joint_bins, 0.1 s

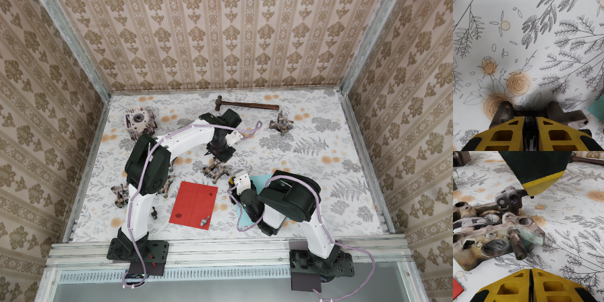R joints 58 121 25 77 26 9, 276 -4 34, 82 49 -30, 51 -86 -1, 0. L joints -36 122 97 -56 0 4, 355 40 67, 12 -9 -99, -65 -76 -1, 6. Camera -152 -30 946, 52 6 -85, 7 -100 -3

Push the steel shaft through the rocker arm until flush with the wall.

128 128 128 128 128 128 0 128 128 128 128 128 128 0
